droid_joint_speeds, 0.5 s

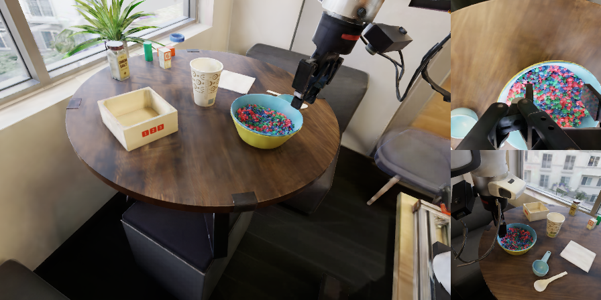R joints -1 -15 1 -131 7 122 11, 494 22 133, 8 11 -99, 26 96 13, 56. Camera 424 510 392, 32 -66 -67, -85 -52 10

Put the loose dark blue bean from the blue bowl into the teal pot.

[-0.02, 0.59, -0.02, 0.73, -0.02, -0.45, 0.15, 0.65]
